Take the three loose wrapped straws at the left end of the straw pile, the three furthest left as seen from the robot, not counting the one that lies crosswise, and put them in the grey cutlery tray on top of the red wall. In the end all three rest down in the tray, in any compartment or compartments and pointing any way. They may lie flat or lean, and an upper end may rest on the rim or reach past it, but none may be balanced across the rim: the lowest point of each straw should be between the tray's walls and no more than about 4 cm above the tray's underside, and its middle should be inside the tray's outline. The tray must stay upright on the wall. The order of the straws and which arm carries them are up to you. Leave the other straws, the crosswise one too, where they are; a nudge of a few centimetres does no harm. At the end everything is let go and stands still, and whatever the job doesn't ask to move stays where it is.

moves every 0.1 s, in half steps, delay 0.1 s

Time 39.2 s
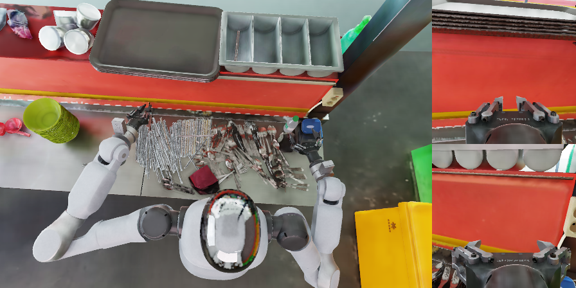C573 R600756349479525595597497522102e608768194 L426745374522547585598491481025e371714227

L478528497494494502500
L480526497496496502500
L480528497496496502500e500486496
L478528497496496500500e500486496
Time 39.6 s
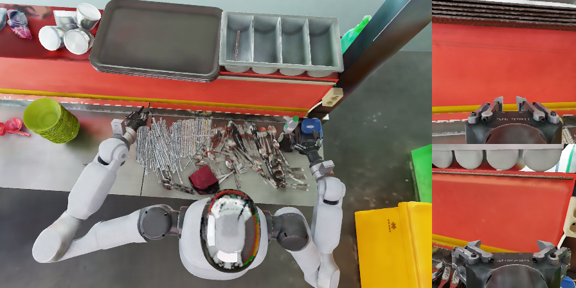C573 R600756349479525595597497522102e608768194 L423750373518550585598491484025e371713226

L484520499
L482520499496496502500
L480524497494496502500
L480528497494496502500
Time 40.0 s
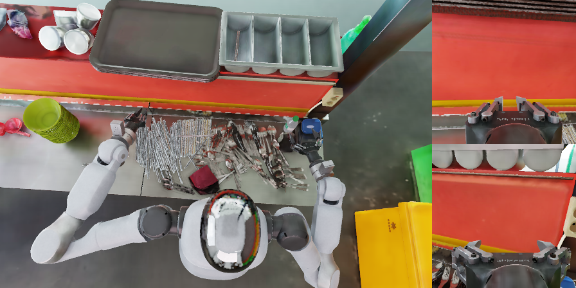C573 R600756349479525595597497522102e608768194 L420753373517552584599491486025e371712226

L480528497496496502500
L480528499496496502500
L478528497
L476526499496496502500
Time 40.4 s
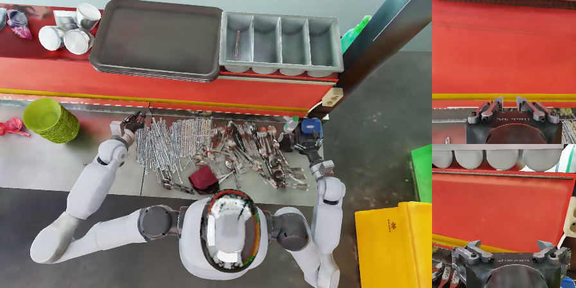C573 R600756349479525595597497522102e608768194 L417758372514554583599492488025e371711226

L482520497496496502500
L484520497496496502500
L482526497
L480528499496496500500
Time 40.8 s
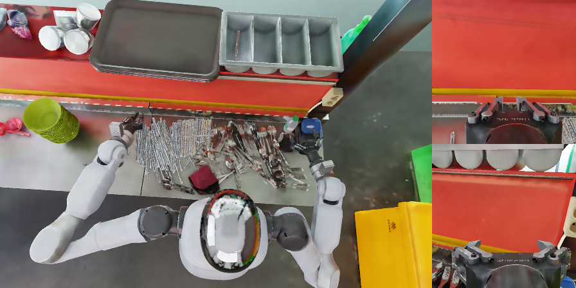C573 R600756349479525595597497522102e608768194 L413762372512556582599493490025e371711226

L478528497494496500500
L478526497494496502500e500510502
L478528497496496502500e500510502
L480526499496496502500
